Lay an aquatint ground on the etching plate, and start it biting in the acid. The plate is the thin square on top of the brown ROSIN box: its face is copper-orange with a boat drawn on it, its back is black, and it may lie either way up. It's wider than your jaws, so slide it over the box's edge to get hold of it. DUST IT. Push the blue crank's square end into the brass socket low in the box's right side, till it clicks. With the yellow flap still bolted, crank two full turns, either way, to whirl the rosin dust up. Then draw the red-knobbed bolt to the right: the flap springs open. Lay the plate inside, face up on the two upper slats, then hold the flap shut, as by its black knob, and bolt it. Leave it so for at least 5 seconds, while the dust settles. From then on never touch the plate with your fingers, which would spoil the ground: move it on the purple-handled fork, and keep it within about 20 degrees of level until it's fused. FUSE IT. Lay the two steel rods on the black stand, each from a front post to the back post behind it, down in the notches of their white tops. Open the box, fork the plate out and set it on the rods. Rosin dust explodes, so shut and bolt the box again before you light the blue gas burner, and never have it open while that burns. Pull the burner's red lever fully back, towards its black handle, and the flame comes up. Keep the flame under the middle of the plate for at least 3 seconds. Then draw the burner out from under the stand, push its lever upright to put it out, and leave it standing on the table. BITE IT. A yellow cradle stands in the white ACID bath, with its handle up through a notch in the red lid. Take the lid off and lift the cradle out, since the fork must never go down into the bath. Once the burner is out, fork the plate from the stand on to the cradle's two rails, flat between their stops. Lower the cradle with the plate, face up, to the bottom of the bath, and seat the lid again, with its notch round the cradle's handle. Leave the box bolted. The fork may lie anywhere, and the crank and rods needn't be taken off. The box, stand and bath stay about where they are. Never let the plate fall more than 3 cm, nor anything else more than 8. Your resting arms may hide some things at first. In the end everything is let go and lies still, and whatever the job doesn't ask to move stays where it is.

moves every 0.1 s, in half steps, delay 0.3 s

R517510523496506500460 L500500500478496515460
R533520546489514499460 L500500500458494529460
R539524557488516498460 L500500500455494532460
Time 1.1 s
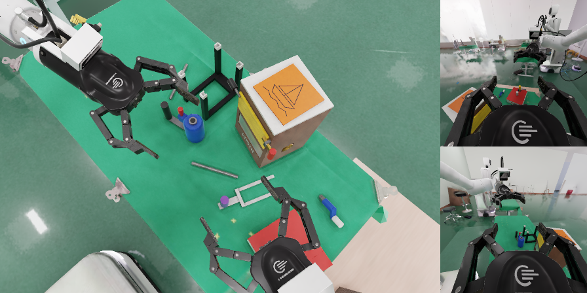C570 R502606271447509584584494554100e523605150 L488604290582510444444507418099e365600318

R539522557488514498460 L501498503452492532460
R539522557489514499460 L501498503452490532472
R538520558490516497460 L501498503453492531485
R538524558489516496470 L500500500452494532500
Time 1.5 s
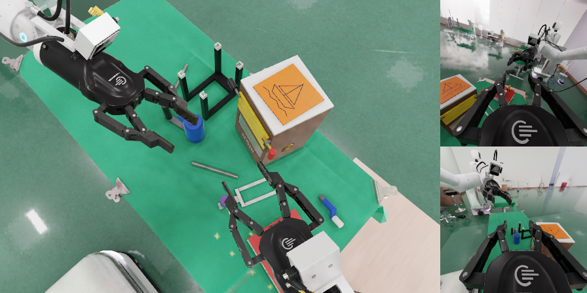C570 R510612281456517588589499545046e524604152 L488604290583511445451466420045e364598318

R539522557489514496484 L501500503452492532500e492476507
R539520557490512497500 L501498503455492532500e488476505
R536520557489512499500 L499498502452492532500
R538520558489514499500 L499496502452492532500
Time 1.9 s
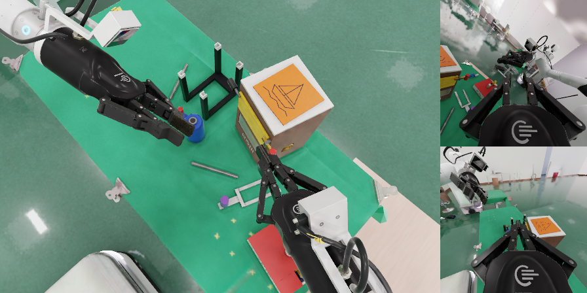C570 R518617293466526591594502535000e527603157 L488604290583511445468429437030e362595319

R541520558489514496500 L501500503454492533500
R538520558489514496500 L502498501455492532500
R538518558489516496500 L500498500452492532500
R538520558489516496500 L500498500452492532500
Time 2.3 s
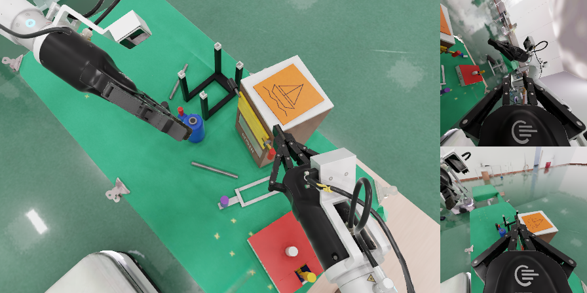C570 R527622304475534591597504525000e530601165 L488604290583513446493406466030e361592320

R536518559490514494500 L502498501474496517500
R538520558489514496500
R538520558489514496500
R537518560489514496500
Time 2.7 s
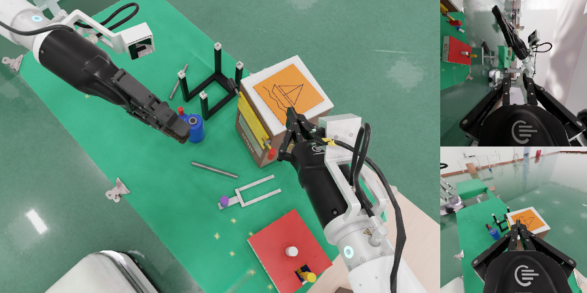C570 R535627315487542590599504512000e532597176 L488603290583514446513401495030e360590320

R535518561490514497500
R536518559489514499500
R536522559488514498500
R534520558488514498500
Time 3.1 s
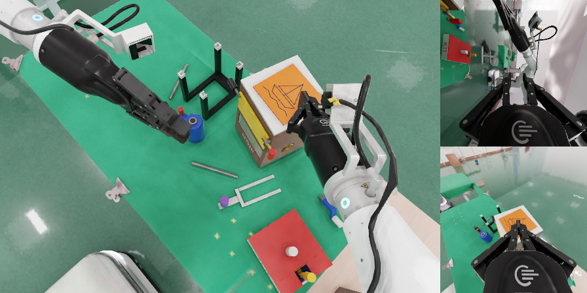C570 R544631327498550587600504500000e533593189 L489603290583514446513401495030e360589320

R527518554488512498500
R516510537492508498500
R512508532495506497500
R517512528494506499500
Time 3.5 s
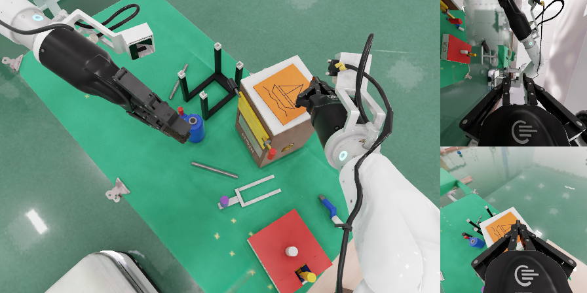C570 R552636337507558581599503489000e531589203 L489603290583514446513401495030e360589320

R515510527496506500500e488472537
R510504524496504500500
R510504519497504498500
R505502519498504499500
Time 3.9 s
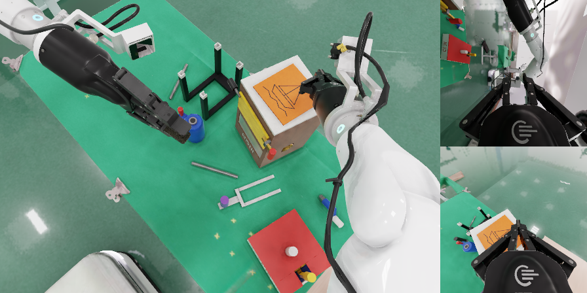C570 R555639343512561579599501484000e528584212 L489603290583514446513401495030e360589320

R504506514
R507504511497502501500
R507502513497504501500
R503500515
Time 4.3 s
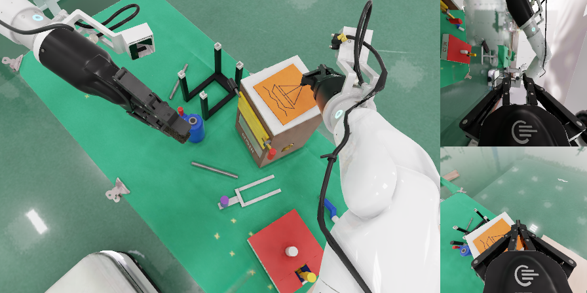C570 R557640346514562577598500482000e525581217 L489603290583514446513401495030e360589320

R500502509
hold
R498498503e502490501
R498498503e502490501
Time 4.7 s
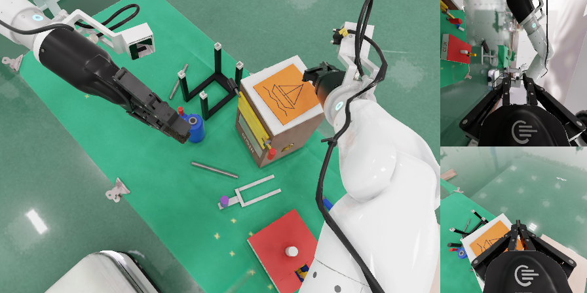C570 R559641347515563576598500480000e524579220 L489603290583514446513401495030e360589320

hold
hold
hold
hold
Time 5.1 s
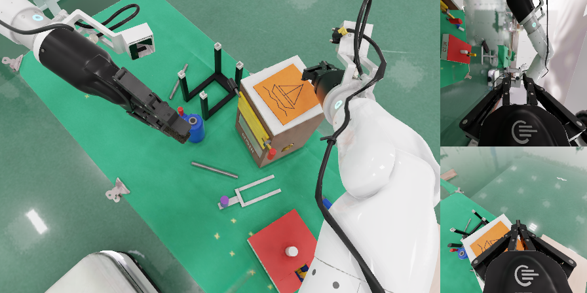C570 R558640348515563576598500480000e524579221 L489603290583514446513401495030e360589320

hold
hold
hold
hold
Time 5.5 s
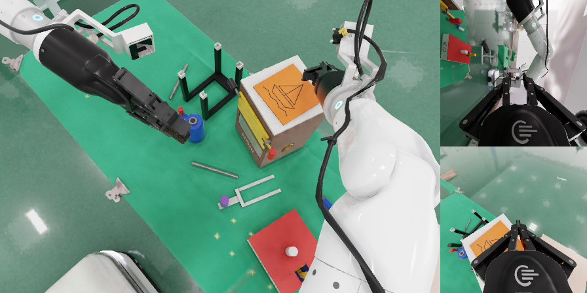C570 R558641348515563576598500480000e524579220 L489603290583514446513401495030e360589320

hold
R498516492
R496528486
R496536482
R498526487
R497520494
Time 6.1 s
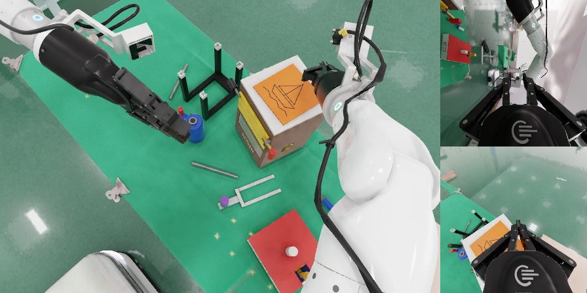C570 R558643347515563576598501480000e524580219 L489603290583514446513401495030e360589320

R497518498
R497518498
R498518499
R498512499e503494499
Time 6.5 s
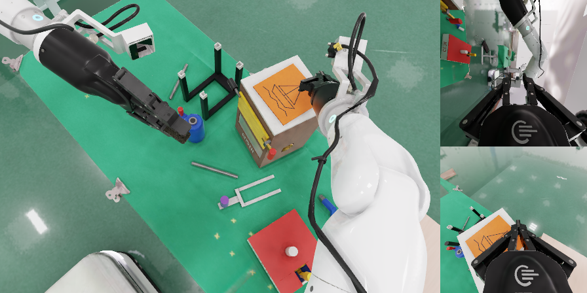C570 R558647345515563576598501480000e525583216 L489603290583514446513401495030e360589320

R498512499e503494499
R499510502
R499508502
R496508500
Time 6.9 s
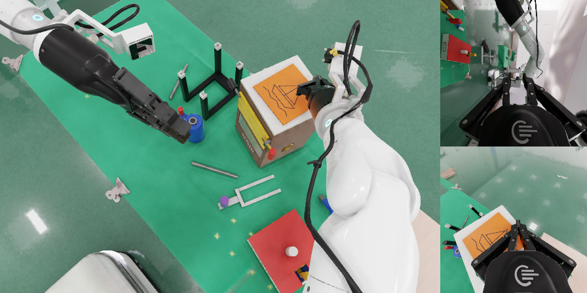C570 R557650345515563576598500480000e525584216 L489603290583514446513401495030e360589320

R495502502
R495502502
R495502502
R495502502
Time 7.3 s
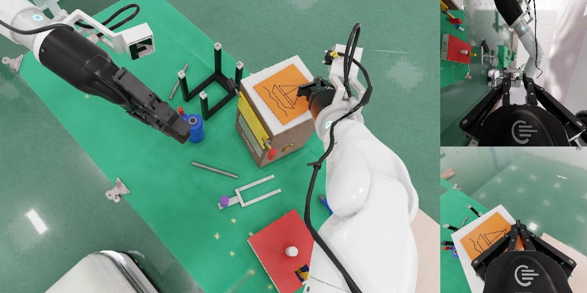C570 R558651345515563576598500480000e525584216 L489603290583514446513401495030e360589320

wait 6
R500502500
R500506500
R500504500
R501504498
R502504497
R502504497
R501504498
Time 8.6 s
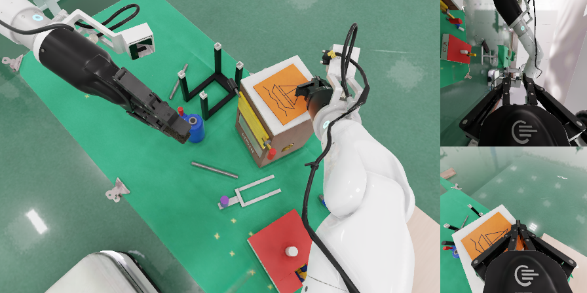C570 R557651345515563576598500480000e526585215 L489603290583514446513401495030e359590319

R501504498
R502504497
R502504497
R501504498
R492504493 L508524518499488497500
R482504487 L517548535500476496500
R482504487 L515550531499478497500
R484504488 L515544531498480495500
R482504487 L520550539499478493500
R479504488 L519556536496478495500
R479504488 L519552536495476493500
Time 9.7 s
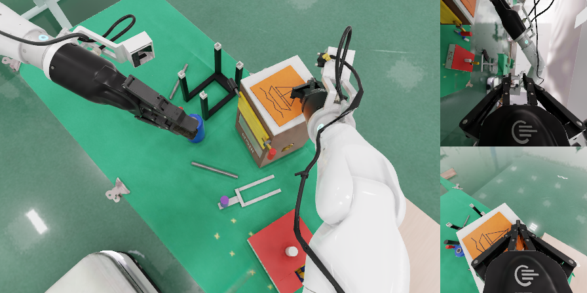C570 R554651344515563576598501480000e527586213 L492612297591510459509400496030e354594315

R477504487 L521554537498474492500
R481504489e508492491 L517550530497478494500
R480504486e508490491 L518546533497476494500
R477504484 L520552541498472492500
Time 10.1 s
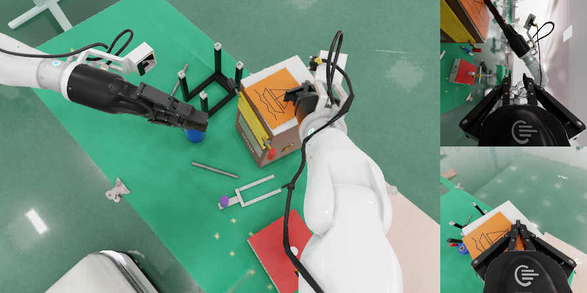C570 R550651342515563576598501480000e528586210 L496624305597505475505400498030e352603308

R479504488 L514544528498478495500
R479504488 L516544529498476496500
R474504485 L519548540500470496500
R481504489 L514540524498478496500
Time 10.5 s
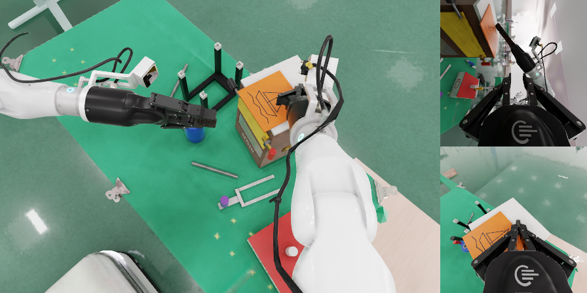C570 R546651340515563576598501480000e529585208 L500633311600500491500400499030e352615298

R491504495 L513540526497476498500
R498504496 L517550539500470500500
R498504496 L513540521497480501500
R503498499 L513538526497478501500
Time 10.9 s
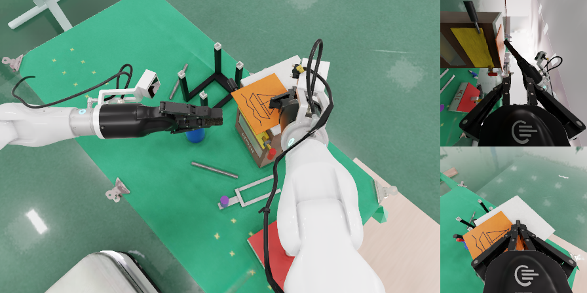C570 R543651338515563576598500480000e530586207 L503641318600497509498400497030e354625286

R510492503 L514550540499470502500
R510492503 L511544522496478502500
R509466505 L504516509497492501500
R508440507 L499500506
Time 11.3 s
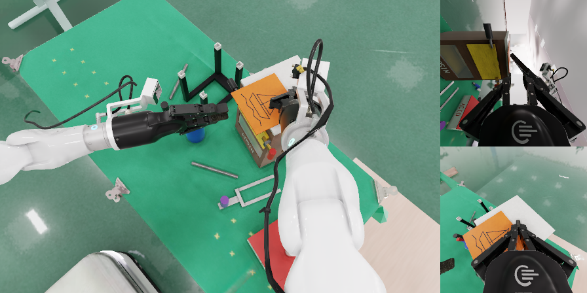C570 R544651338515563576598500480000e530585207 L506650324596498527499400498030e359633275

R527444485498494492540
R540468463494488485540
R543486456494492490536
R543494453496492491517
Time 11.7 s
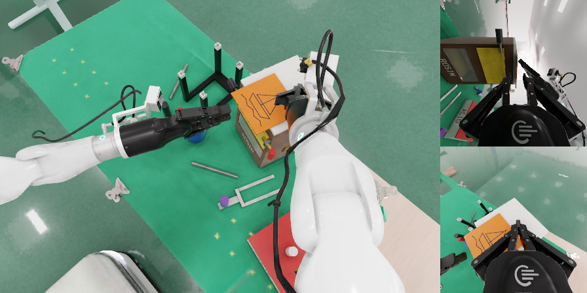C570 R546644337515564575598498483008e531581206 L507653325595499531499400499030e362636269

R545496449495490488506
R549498445493490487500
R546500448494488485500
R547506446494488485500
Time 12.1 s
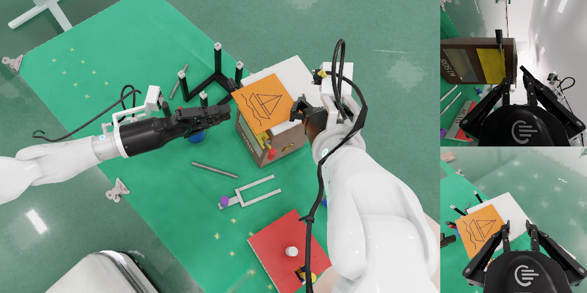C570 R555645326515567573599488491044e534578199 L507652326595499531499400499030e362636269

R545510445493488487500
R538518448493488487500
R535526451493488484500
R531530453493488484500
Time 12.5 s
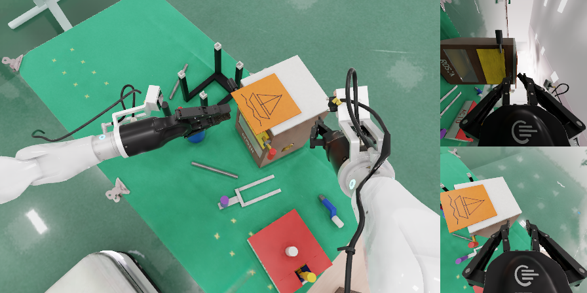C570 R563648314515570570597477503044e536578191 L507652326595499531499400499030e362636269

R524538458493486484500
R519548462493486484500 Le497496510
R515552465493486484500 Le496496511
R513552468493486484500
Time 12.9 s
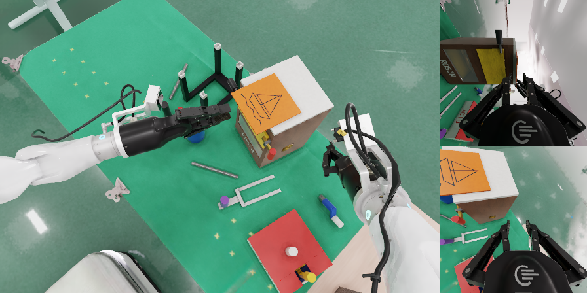C570 R569655304516572567593466514044e537580185 L507652326595499531499400499030e362636269

R510556471493486484500
R507558472493486484500
R507558472493486484500
R509558473494486483500
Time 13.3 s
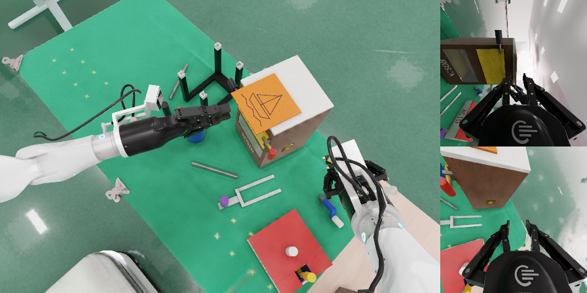C570 R572667297517575564586457527044e536584181 L507652326595499531499400499030e362636270

R509558473494486483500
R507558472491486483500
R509558473491486483500
R508556474493486484500
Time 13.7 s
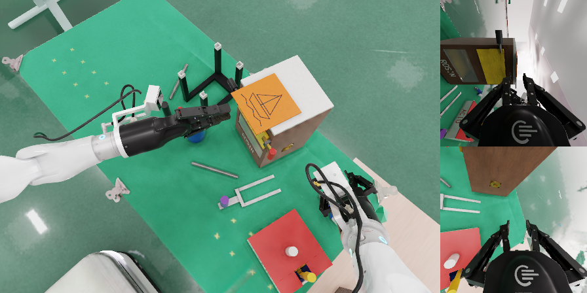C570 R573681290520577561577450538044e535589178 L507652326595499531499400499030e362636270

R509558473493486484500
R511558472494486483500
R509554475494486485500e487532490
R506534485496492491500
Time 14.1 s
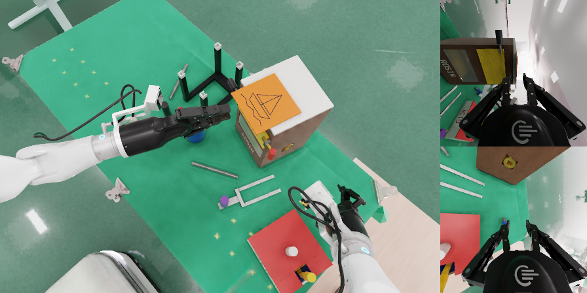C570 R574693284522578558567444550044e534594176 L507652326595499531499400499030e362636270

R506522490497496494500
R505518496499492490500
R507520492498492492500
R507518492498494495500
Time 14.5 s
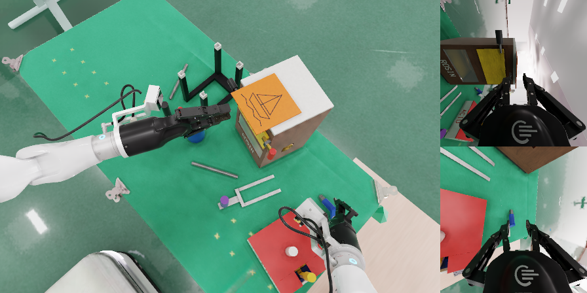C570 R575703279524579556558442557044e532599175 L507652326595499531499400499030e362636271

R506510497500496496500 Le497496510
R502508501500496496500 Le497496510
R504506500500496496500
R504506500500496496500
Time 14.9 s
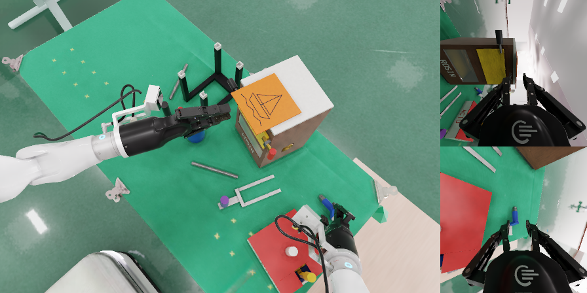C570 R576707276525579555553441561044e531601174 L507652326595499531499400498030e362635271

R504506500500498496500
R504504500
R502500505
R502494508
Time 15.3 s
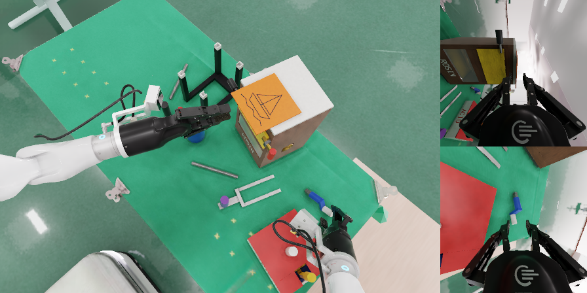C570 R577710274526579555550440562044e531602174 L507652326595499531499400499030e361635272

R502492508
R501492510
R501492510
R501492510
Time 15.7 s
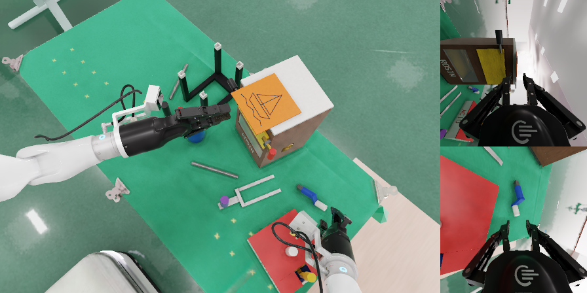C570 R577711274527579555550440563044e530602173 L507652326595499531499400499030e361635272

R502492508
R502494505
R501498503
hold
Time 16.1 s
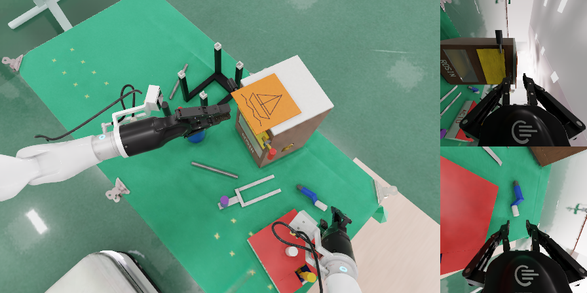C570 R577710275527579555550440563044e530602174 L507652326595499531499400499030e361635272

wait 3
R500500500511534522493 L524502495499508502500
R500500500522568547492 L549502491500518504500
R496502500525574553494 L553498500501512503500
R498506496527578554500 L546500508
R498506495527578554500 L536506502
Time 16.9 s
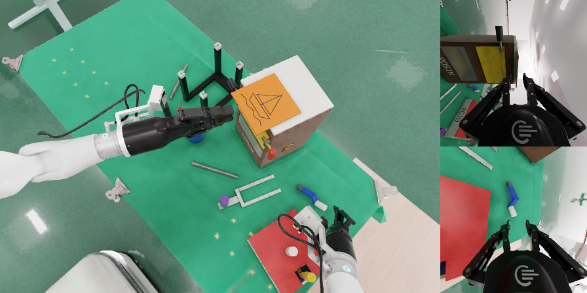C570 R577709275527579555573445542039e529604173 L512653324597500525500400500030e364635276

R496506495525576553500 L528502504
R498504496527578554500 L514502503500502500470
R497504498525576553500 L505500498500502500470
R495506497525576553500 L499500497502500501481
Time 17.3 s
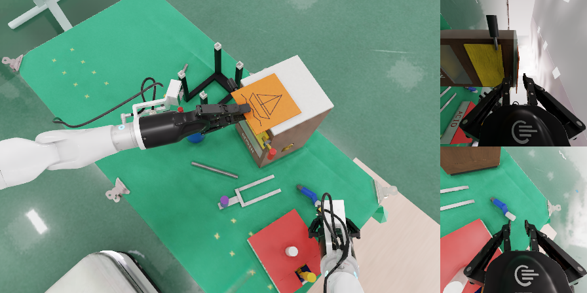C570 R577710275528578556596480480037e527608173 L519653326597500524501400499030e369635282

R497506498527578554500e477534503
R496506495527576554500e476534502
R495508497527578554500
R496508495525578553500
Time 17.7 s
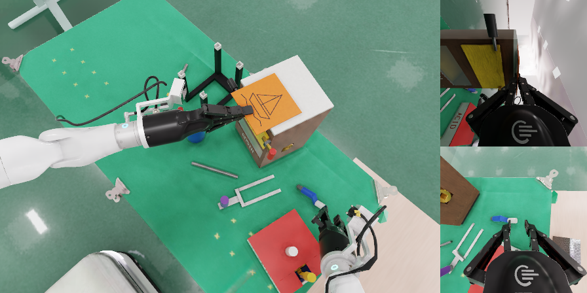C570 R577710275529578555567525430037e524613173 L520652326597500523501400499003e370635283

R494504499525576553500
R479502516510556540500
R464502530494534527500
R460494546492522518500
